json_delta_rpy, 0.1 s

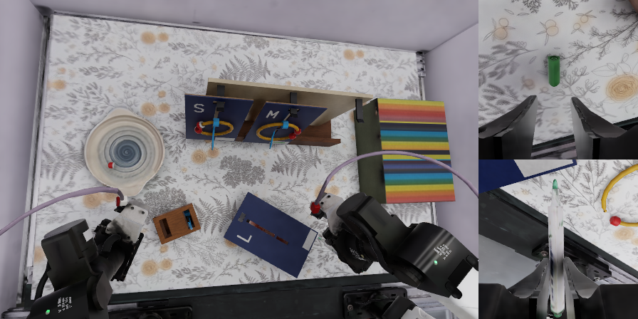R 175 -127 147, -14 2 -99, 64 -76 -10, 11. L 185 369 59, 23 -9 -97, -39 -92 -1, 30. Camera 315 218 702, 12 -19 -97, -1 -98 19

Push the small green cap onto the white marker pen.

{"right": {"grip": 0.00}, "left": {"position": {"x": 0.4, "y": 0.0, "z": -0.1}, "grip": 0.33}}
